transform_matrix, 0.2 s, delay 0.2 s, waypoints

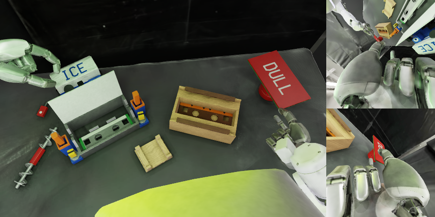R 422 -335 108, 98 18 -8, 7 7 100, 32, tips -49 -73 199, -45 -114 199, -25 -78 96, -5 -80 91, 14 -87 81. L 539 244 271, -26 -63 -74, 96 -12 -24, 31, tips -48 74 196, -46 114 196, -26 76 99, -5 79 94, 13 84 83. Camera 167 43 784, 44 -7 -90, -16 -99 0
right matrix: -0.184 0.073 0.980 0.422 0.982 0.067 0.179 -0.335 -0.052 0.995 -0.084 0.108; gripper: 0.032; thumb: -0.049 -0.073 0.199; index: -0.045 -0.114 0.199; middle: -0.025 -0.078 0.096; ring: -0.005 -0.080 0.091; little: 0.014 -0.087 0.081
left matrix: -0.066 0.964 -0.259 0.539 0.772 -0.115 -0.625 0.244 -0.632 -0.241 -0.736 0.271; gripper: 0.031; thumb: -0.048 0.074 0.196; index: -0.046 0.114 0.196; middle: -0.026 0.076 0.099; ring: -0.005 0.079 0.094; little: 0.013 0.084 0.083

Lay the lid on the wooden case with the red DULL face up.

right matrix: -0.202 0.055 0.978 0.441 0.979 0.016 0.201 -0.418 -0.005 0.998 -0.057 0.079; gripper: 0.034; thumb: -0.048 -0.074 0.199; index: -0.045 -0.113 0.199
left matrix: -0.065 0.966 -0.249 0.539 0.772 -0.109 -0.626 0.244 -0.632 -0.233 -0.739 0.271; gripper: 0.034; thumb: -0.047 0.076 0.196; index: -0.046 0.113 0.196
